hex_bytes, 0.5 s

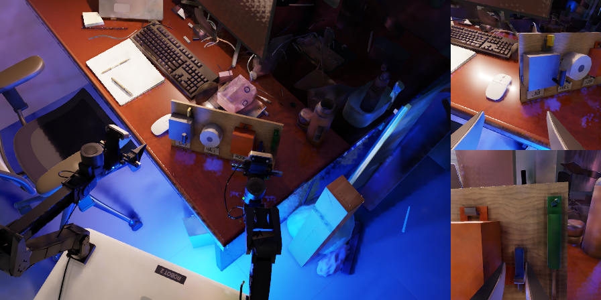R 116 1131 666, 16 -2 99, 99 5 -16, 23. L -293 1063 658, 56 31 77, 82 -12 -56, 65. Camera 1244, 0 86 51, 100 0 0

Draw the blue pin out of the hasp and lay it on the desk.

8007FA8047FE7FF800C0480080080080080080041C
